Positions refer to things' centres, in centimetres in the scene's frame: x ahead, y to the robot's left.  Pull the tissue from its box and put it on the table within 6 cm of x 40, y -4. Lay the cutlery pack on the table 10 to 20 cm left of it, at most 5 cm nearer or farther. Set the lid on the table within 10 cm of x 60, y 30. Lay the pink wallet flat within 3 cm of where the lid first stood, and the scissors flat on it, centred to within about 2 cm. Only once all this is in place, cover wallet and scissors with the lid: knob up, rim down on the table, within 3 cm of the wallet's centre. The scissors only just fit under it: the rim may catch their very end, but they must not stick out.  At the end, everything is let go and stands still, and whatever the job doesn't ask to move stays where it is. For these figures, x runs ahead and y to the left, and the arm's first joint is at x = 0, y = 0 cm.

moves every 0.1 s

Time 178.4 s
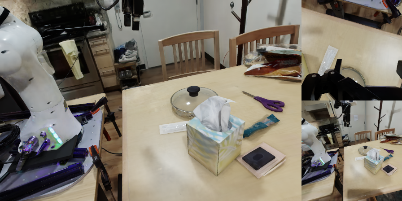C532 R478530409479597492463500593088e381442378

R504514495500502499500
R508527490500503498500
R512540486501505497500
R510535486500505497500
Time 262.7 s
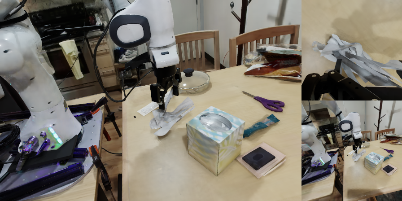C532 R501593387502600501561498579088e421444383

R492491499499502502500
R492498499499502503500
R494500499499501503500
R495499499499501503500
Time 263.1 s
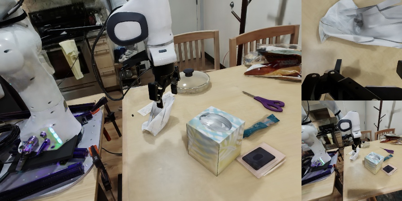C532 R500592387501600501561499579088e418443382

R497499499499501502500
R499498499
R501498499
R502498500
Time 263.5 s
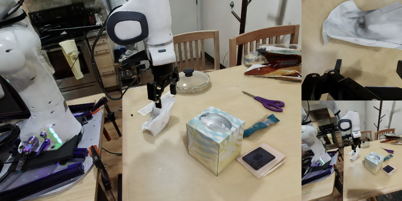C532 R499591387500600500562500578088e418443382

R502499500
R502499500
hold
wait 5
R500478500
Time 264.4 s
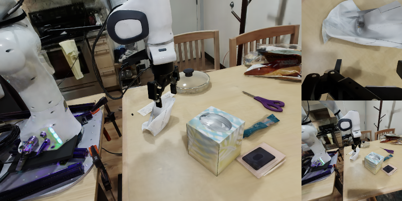C532 R499591387500600500562500578088e418443382

R500454500
R501434500500498500500
R500421500501495499500
R500431498501493498500
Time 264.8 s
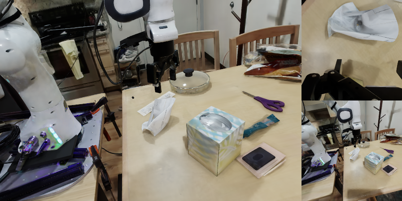C532 R500574387498600499560502580088e406441378

R501446497501492498500
R505466497501492499500
R510480496501491500500
R517492495500491500500
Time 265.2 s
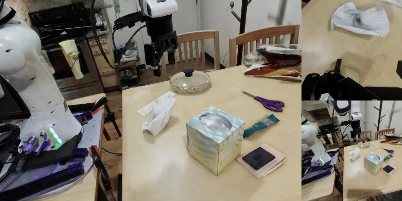C532 R502561387500600500555500584088e397441375

R523499494500490501500
R533509493500488501500
R542516492500486501500
R544520494501486501500
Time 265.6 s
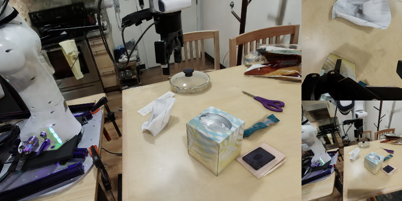C532 R509561384500600498546502589088e403441376

R549524496501486501500
R553525498502485500500
R557527498502485499500
R546523499502488499500
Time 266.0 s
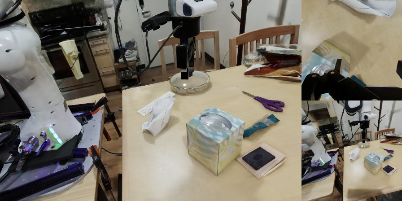C532 R520566381498600498535502594088e416443381

R547523498502488499500
R549523497502487499500
R554524496502486498500
R545522496502489498500
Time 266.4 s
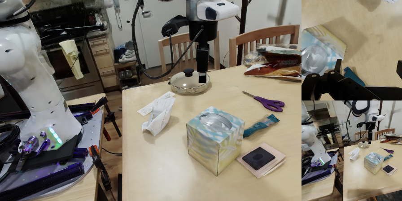C532 R531570380498600498524502597088e428447384

R546524495502488499500
R548525495502487499500
R552526495502485499500
R543523498503488499500
